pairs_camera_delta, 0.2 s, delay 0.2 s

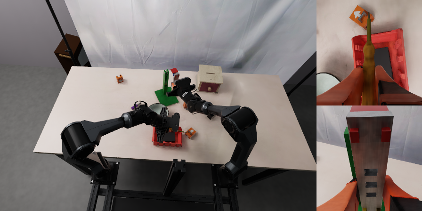R 97 -121 987, -35 -55 76, 93 -29 22, 28. L 51 112 863, 43 36 83, -15 93 -33, 15. Camera 943, 2 -54 -84

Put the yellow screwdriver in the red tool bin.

R: grip=-28 | L: position x=-22 y=+21 z=+19 rotation rx=-18.5 ry=-6.6 rz=-4.6 grip=-15
